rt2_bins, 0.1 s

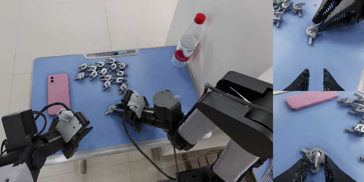R 261 22 28, 47 79 -40, 86 -51 -1, 23. L 209 125 54, 41 -72 -56, -86 -50 1, 20. Camera 32 56 634, 43 -16 -89, -18 -98 9

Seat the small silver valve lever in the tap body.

0 124 121 131 128 129 129 190 128 128 128 128 128 128 201
